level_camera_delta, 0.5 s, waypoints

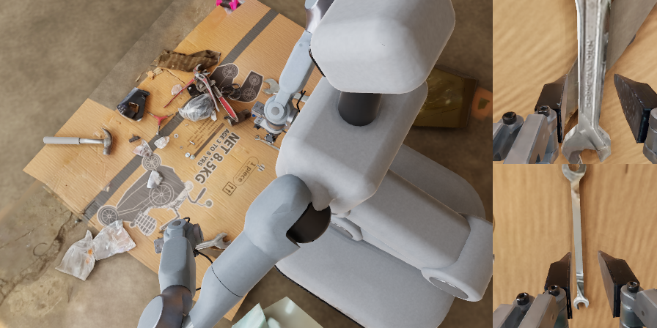R 108 1418 513, 1 100 -1, 52 0 85, 23. L -184 1395 105, 0 100 -1, -24 1 97, 37. Camera 1450, 0 96 28, 100 0 0

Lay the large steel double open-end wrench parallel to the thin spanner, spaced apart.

R496463497499500501501 L500500500500500500499
